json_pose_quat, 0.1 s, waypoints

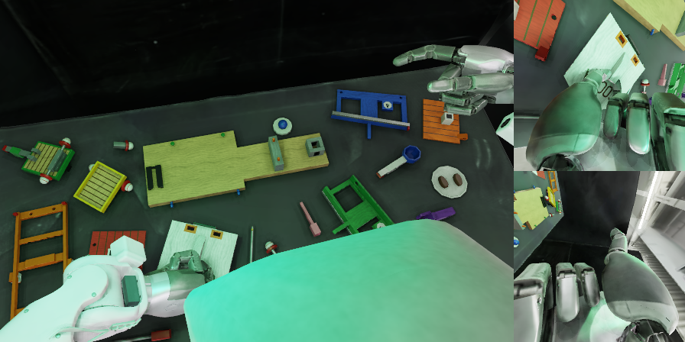R 480 -247 313, -7 99 -13, -83 1 56, 95, tips -61 -42 198, -63 -158 198, -25 -78 97, -5 -81 91, 14 -86 82. L 327 153 49, 67 -28 -68, -39 -92 0, 14, tips -43 83 193, -43 105 193, -27 76 99, -5 78 94, 13 84 84. Camera 159 60 799, 41 -7 -91, -17 -98 0
{"right": {"position": [0.480, -0.247, 0.313], "rotation": [0.288, -0.372, 0.652, 0.595], "gripper": 0.095, "thumb": [-0.061, -0.042, 0.198], "index": [-0.063, -0.158, 0.198], "middle": [-0.025, -0.078, 0.097], "ring": [-0.005, -0.081, 0.091], "little": [0.014, -0.086, 0.082]}, "left": {"position": [0.327, 0.153, 0.049], "rotation": [0.076, 0.899, -0.181, 0.390], "gripper": 0.014, "thumb": [-0.043, 0.083, 0.193], "index": [-0.043, 0.105, 0.193], "middle": [-0.027, 0.076, 0.099], "ring": [-0.005, 0.078, 0.094], "little": [0.013, 0.084, 0.084]}}

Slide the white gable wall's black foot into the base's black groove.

{"right": {"rotation": [0.293, -0.368, 0.651, 0.595]}, "left": {"position": [0.331, 0.155, 0.066], "rotation": [0.065, 0.881, -0.222, 0.412], "gripper": 0.000}}
